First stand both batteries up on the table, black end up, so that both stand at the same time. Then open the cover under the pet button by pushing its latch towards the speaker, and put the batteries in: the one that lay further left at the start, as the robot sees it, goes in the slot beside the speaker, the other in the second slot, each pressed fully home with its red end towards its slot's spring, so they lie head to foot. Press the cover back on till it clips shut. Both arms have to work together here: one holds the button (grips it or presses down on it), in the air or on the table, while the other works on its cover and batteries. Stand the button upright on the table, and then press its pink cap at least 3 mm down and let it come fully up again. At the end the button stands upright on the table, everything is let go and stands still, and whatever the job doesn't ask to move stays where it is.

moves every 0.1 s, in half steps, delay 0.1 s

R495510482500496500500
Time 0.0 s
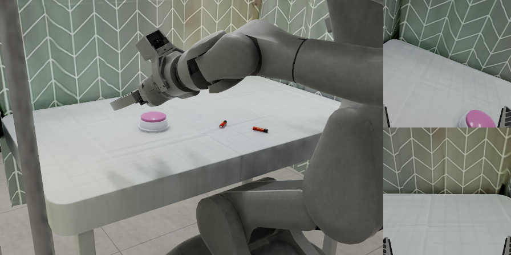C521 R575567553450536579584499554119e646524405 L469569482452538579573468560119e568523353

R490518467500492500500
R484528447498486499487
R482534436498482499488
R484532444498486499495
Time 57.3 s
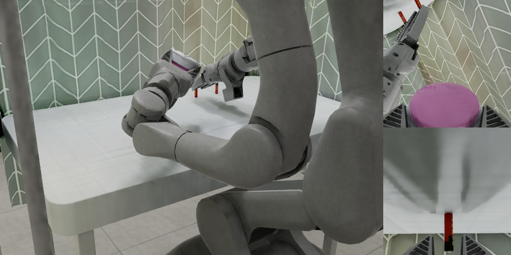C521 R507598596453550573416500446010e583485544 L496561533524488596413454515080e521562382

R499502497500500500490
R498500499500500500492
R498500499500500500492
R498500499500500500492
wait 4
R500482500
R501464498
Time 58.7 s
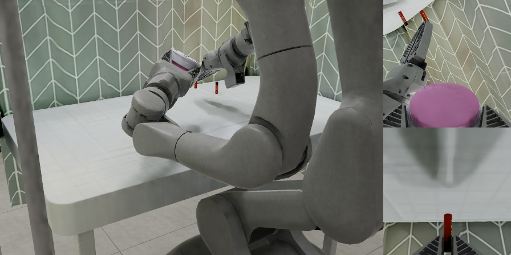C521 R506588592451556567418498442009e591471545 L496561533524488596413454515080e521562382

R506408476467490493492
R502408471468488494492
R498410466467486495492
R500410464468488494492e578450475
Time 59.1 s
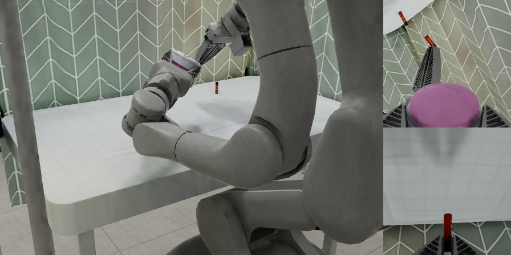C521 R507573585451573547423488437009e609450543 L496561533524488596413454515080e521562382

R497414457468488494492e558468480
R502424453467490493492
R500432445465488492492
R497438438465486492492
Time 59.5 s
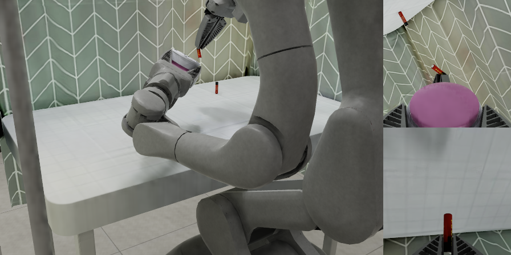C521 R507556573453586520428476435009e618442538 L496561533524488596413454515080e521562382

R498454434468488491492
R495466430472488491492
R496482447480492494492
R497490446478492493492e475520512
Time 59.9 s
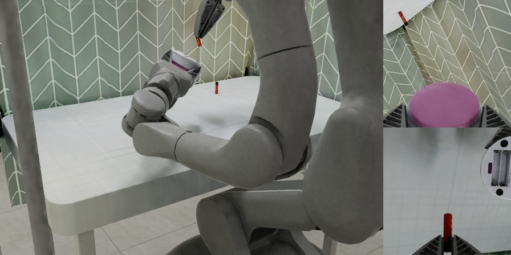C521 R506549562457590501431468435009e615442538 L496561533524488596413454515080e521562382

R494492432472490491492e463530517
R499500447477492492492
R498504451481492492492
R495502449481492492492
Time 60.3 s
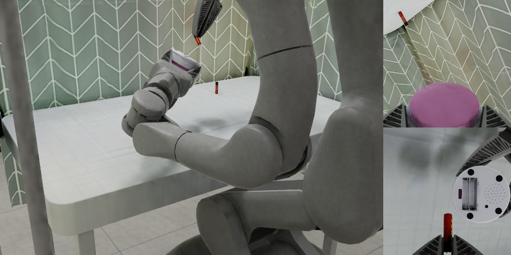C521 R505547550462591483433460437009e608446540 L496561533524488596413454515080e521562382

R494504453483494494492
R498504463486494496492
R500502478492496497492
R495508485494498498492
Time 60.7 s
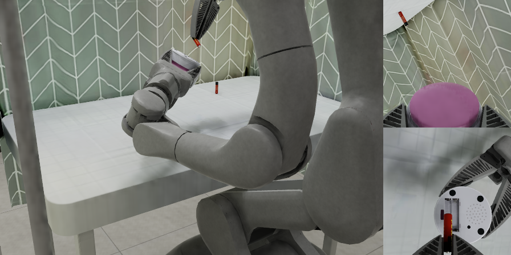C521 R504547544465590474434457438009e602449541 L496561533524488596413454515080e521562382

R491512485494498498492
R491512485494498498492
R494510487
R493510488496498499492
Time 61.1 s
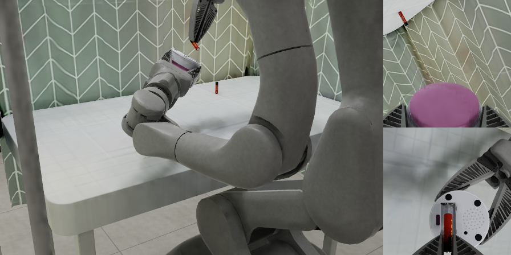C521 R503549542467590471434456439009e599452542 L496561533524488596413454515080e521562382

R492508490e491518506
R493508488496500499492
R498508492
R498504496
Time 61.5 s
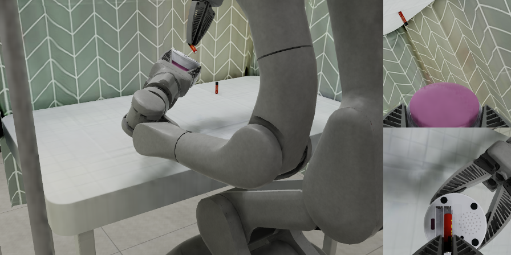C521 R501551540467589468435454440009e598454543 L496561533524488596413454515080e521562382

hold
hold
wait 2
R498510499500498500492
R494518498501496498492
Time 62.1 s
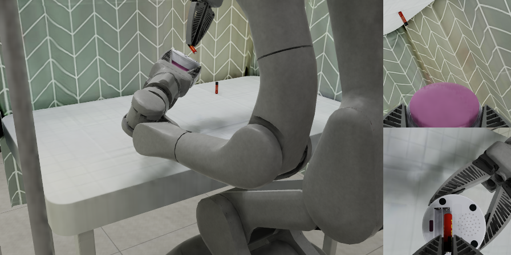C521 R501552539467589468435454440009e597455543 L496561533524488596413454515080e521562382

R491520496
R493518493
R494514494
R491510496
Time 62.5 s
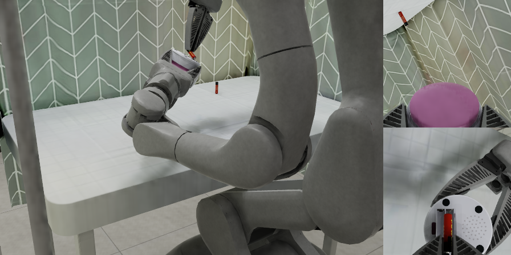C521 R500555539469589468435455439009e595457543 L496561533524488596413454515080e521562382

R492510495
R493510496498498499492
R495508497
R498508492497498498492
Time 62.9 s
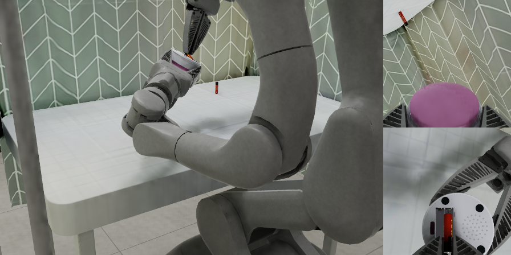C521 R499557538469589468435455439009e594459543 L496561533524488596413454516080e521562382

R501506491495496497492
R504504491495496497492
R504504491
R503502495
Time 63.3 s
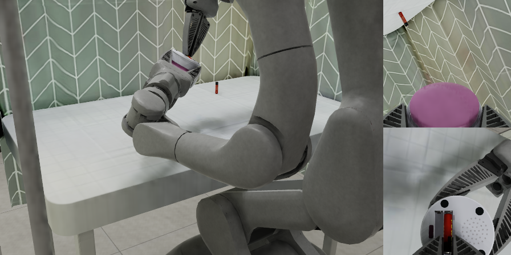C521 R499558537471589465435455439009e591461543 L496561533524488596413454516080e521562382

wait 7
R501500498500500500514
R501500498500500500509
R498498499500500500507
R496496502
